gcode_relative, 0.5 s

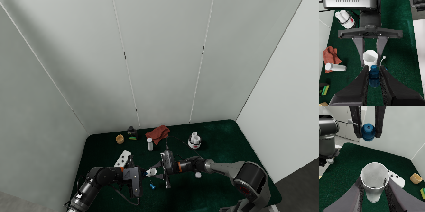R 199 74 221, 1 97 -25, 95 7 30, 31. L 169 106 290, 27 -63 -72, -95 -7 -29, 17. Camera -80 37 975, 70 -4 -71, -8 -100 -3

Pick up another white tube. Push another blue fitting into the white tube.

T1 G91 G1 X-0.2 Y0.3 Z-0.5 A0.2 B-0.2 C0.1 S0.0
T2 G91 G1 X0.1 Y-0.3 Z-0.6 A-0.3 B-0.1 C-0.1 S0.0
